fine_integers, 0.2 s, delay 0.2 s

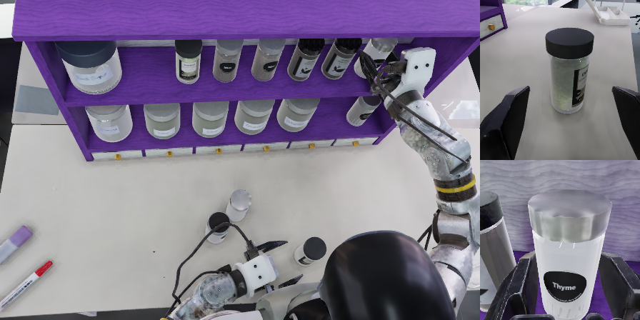R 447 -175 289, 97 17 -15, 17 -98 0, 42. L 128 -23 61, 29 -95 -15, -96 -29 0, 65. Camera 13 201 859, 38 -17 -91, -12 -98 13
44671,-17523,28908,-22933,-2042,-19693,4190,12831,-2251,6131,15473,-11485,13383,6465

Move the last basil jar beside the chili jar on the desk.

44676,-17538,28910,-22936,-2029,-19696,0,13318,-4010,5611,15505,-11484,13341,6474
